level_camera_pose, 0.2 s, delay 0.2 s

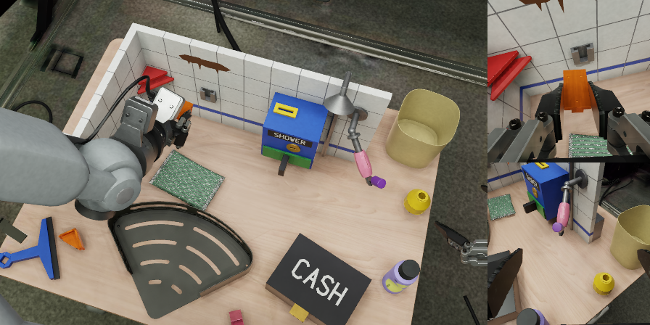R 329 742 280, -51 50 70, 81 0 59, 100. L -114 822 495, 23 67 71, 90 13 -41, 22. Camera 994, 0 90 43, 100 0 0
R582685320449550570581500559100 L471706374523567571590513459022

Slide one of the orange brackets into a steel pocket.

L479705384528550582595499468000
